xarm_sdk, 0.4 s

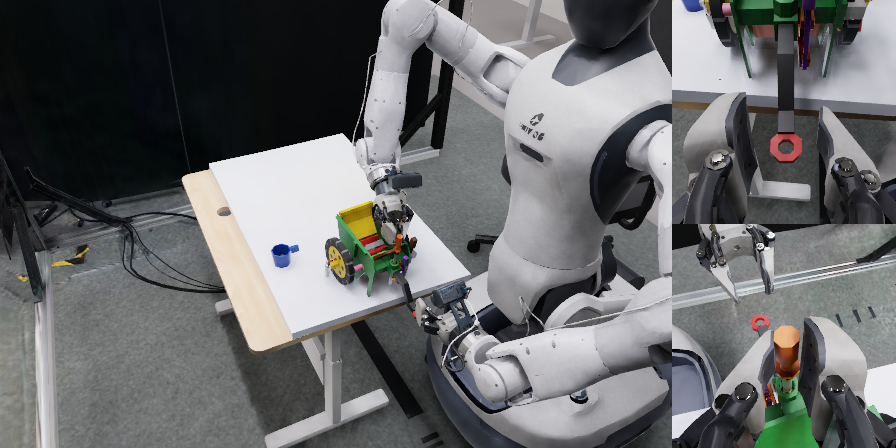R 374 -71 190, 24 90 -37, 97 -24 4, 14. L 364 46 93, 9 -99 -11, -100 -9 0, 38. Camera 880 695 971, -32 -71 -63, -91 41 0
right.set_servo_cartesian([374.3, -70.8, 190.5, 174.0, -68.4, 81.6])
right.set_gripper_position(94)
left.set_servo_cartesian([364.3, 46.0, 92.7, 177.7, -83.7, -82.3])
left.set_gripper_position(253)

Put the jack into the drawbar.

right.set_servo_cartesian([374.4, -72.4, 170.9, 174.1, -68.4, 81.6])
right.set_gripper_position(0)
left.set_servo_cartesian([362.7, 55.9, 69.0, 179.6, -81.0, -84.2])
left.set_gripper_position(251)
